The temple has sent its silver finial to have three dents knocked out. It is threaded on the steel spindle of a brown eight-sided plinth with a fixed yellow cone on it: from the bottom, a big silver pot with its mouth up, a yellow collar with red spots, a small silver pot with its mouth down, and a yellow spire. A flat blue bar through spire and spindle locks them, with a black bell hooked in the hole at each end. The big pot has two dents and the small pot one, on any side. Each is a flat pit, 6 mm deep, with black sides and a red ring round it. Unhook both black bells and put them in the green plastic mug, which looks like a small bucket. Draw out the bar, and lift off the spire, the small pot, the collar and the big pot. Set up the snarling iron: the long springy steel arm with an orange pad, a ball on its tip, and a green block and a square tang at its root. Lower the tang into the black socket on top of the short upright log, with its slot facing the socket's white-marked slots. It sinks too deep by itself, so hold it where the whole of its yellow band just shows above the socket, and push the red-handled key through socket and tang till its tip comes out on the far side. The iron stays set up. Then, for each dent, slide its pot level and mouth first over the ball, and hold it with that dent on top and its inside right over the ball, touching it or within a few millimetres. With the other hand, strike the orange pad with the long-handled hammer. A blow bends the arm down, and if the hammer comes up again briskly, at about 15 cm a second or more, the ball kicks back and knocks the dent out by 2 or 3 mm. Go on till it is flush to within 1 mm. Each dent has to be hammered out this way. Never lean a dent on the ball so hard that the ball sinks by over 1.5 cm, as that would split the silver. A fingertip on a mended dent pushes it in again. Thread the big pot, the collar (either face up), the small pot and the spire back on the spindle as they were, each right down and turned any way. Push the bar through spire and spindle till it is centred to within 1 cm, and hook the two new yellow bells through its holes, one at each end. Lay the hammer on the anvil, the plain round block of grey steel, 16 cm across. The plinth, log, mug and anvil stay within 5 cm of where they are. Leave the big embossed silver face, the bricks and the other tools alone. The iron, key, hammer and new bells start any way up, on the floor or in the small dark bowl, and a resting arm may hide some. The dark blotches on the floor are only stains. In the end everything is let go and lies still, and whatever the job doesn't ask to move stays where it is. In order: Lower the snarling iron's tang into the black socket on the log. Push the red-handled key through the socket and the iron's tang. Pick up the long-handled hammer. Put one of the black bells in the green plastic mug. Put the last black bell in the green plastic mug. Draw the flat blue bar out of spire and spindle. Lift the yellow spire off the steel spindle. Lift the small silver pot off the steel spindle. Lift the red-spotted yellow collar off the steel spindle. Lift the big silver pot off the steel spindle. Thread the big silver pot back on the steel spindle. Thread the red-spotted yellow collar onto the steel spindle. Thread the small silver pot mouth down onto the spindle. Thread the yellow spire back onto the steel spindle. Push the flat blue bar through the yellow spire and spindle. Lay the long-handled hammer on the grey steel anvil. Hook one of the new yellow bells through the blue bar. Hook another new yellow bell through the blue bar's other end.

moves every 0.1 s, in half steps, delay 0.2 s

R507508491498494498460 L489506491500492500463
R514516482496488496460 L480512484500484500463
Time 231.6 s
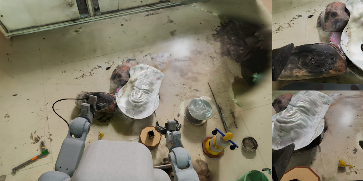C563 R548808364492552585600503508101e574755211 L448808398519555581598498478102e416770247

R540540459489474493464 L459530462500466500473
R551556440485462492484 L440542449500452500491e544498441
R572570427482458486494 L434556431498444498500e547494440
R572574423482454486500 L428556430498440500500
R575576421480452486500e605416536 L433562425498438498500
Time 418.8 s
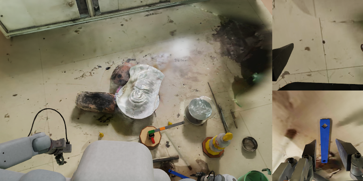C563 R584865282464592516459500409033e580746201 L403836319518598503511502401101e352692275

R490520503
R494508499
R498502500500500500467e492506501
R500500500500500500467e492506501
R498500498498500500479
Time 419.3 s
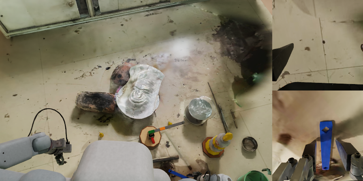C563 R582869284464592516459500409021e577750204 L403836319518598503511502401101e352692275

R500500500500500498483
R500500500500500498483
R500500498500500500483
R498484498
R500466498
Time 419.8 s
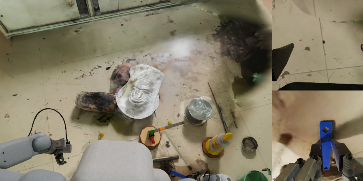C563 R582869284464592516459500409018e576749202 L403836319518598503511502401101e352692275

R516432498507502495490
R532404496515502488490
R559396487530506478490e444444414
R575398485543510471490e419434407
R586402474545512469490
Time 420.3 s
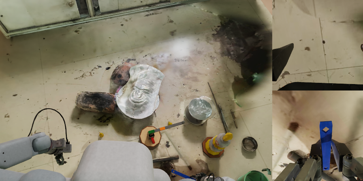C563 R588852283471592528457514411018e572741192 L403836319518598503511502401101e352692275

R590400478544510467490
R595406487544512467490e460430448
R598412497545512469490e480442462
R601422504543510469490
R606428512545512469490
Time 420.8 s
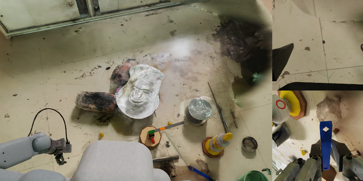C563 R612827281501575566460561431018e557728177 L403836319518598503511502401101e352692275

R610434526547512468490e505520511
R611438534547512470490e532524518
R604460548545512469490
R600474565545512469490
R590490580545512473490e561580580
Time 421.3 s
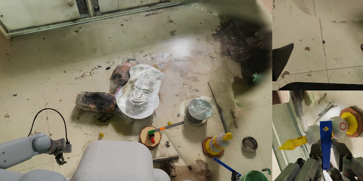C563 R640809290526536589479593468018e559732181 L403836319518598503511502401101e352692275

R584502581541512473490e579572594
R551518559526506483490
R534516536517504490490
R520508514507504495490e525510525
R509504505e517496504
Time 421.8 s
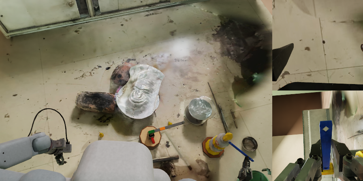C563 R657807307536500593498600500018e569748197 L403836319518598503511502401101e352692275

hold
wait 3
R498498500
R496498502
R495498507498498500490
R493498509498496498490e523482493
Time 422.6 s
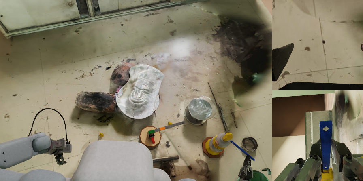C563 R658807308538500593498600501018e572749200 L403836319518598503511502401101e352692275

R489498513e523482491
R484502516
R485502510
R489500507
R489500509e507492495
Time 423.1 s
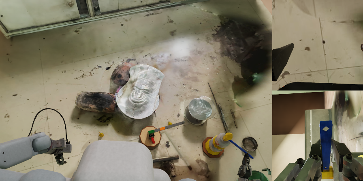C563 R656807311536500593499600500018e575747199 L403836319518598503511502401101e352692275

R487500512e509490495
R487500512
R487500512
R493500507
R494500505
